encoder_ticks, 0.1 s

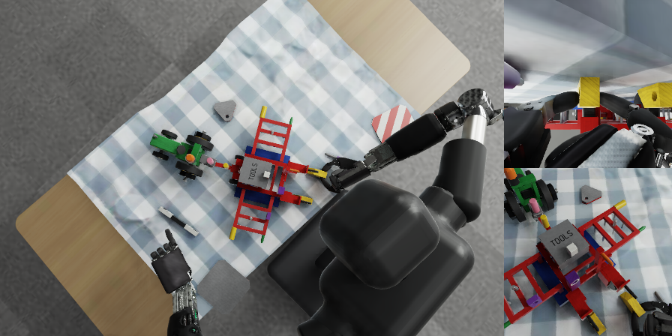R joints -39 -70 69 -118 123 13 -4, 211 -106 19, 69 47 -55, -56 83 0, 15, tips 17 30 144, 0 72 138, -2 40 81, -17 39 79, -33 39 78. L joints -76 91 -91 -99 -2 20 42, 382 325 144, 64 -29 -71, 56 -45 69, 42, tips 6 20 147, 21 85 138, 14 40 79, 28 40 75, 44 41 72. Camera 292 112 1104, 7 -7 -99, -70 -72 0
1599,1248,2835,702,3450,2198,2002,15,17,30,144,0,72,138,-2,40,81,-17,39,79,-33,39,78,1180,3079,1016,925,2029,2270,2525,42,6,20,147,21,85,138,14,40,79,28,40,75,44,41,72

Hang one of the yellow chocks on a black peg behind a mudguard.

1605,1240,2838,697,3455,2204,2003,2,17,30,144,0,72,138,-2,40,81,-17,39,79,-33,39,78,1180,3079,1016,925,2029,2270,2525,48,6,21,147,21,85,138,14,40,79,28,40,75,44,41,72
